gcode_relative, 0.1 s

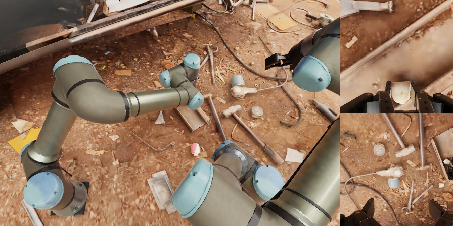R 369 -460 426, 46 0 -89, 2 100 1, 88. L 495 -158 37, 0 0 -100, 100 -9 0, 33. Camera -126 -39 936, 52 -2 -86, -3 -100 0

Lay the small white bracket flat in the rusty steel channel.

T2 G91 G1 X0.0 Y-0.5 Z-1.9 A0.0 B0.0 C0.0 S0.1
